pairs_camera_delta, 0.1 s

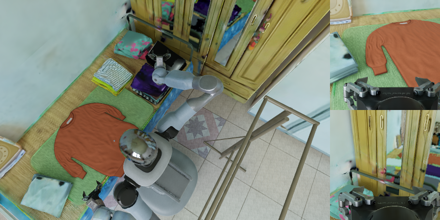R -35 -440 1414, -1 -76 65, 100 -1 0, 103. L -522 526 1351, -53 -30 79, 73 -63 26, 103. Camera 1613, 0 -39 -92

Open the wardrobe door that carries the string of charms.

R: position x=+24 y=-5 z=-9 rotation rx=+0.3 ry=+0.8 rz=+3.0
